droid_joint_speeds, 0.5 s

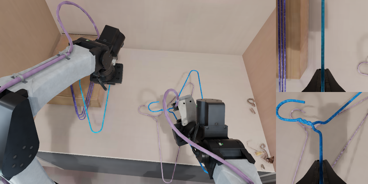R joints 6 57 30 -25 -9 -14, 262 -153 136, 57 23 -79, 39 -92 2, 4. L joints -19 104 81 -47 -9 -19, 403 101 157, 37 4 -93, 4 -100 -3, 4. Camera 21 -37 705, 52 5 -85, 9 -100 0

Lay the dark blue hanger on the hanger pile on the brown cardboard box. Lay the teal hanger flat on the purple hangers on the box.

[0.40, 0.25, 0.18, 0.09, 0.27, 0.26, 1.00, 0.33, 0.16, 0.17, 0.04, 0.21, 0.41, 1.00]
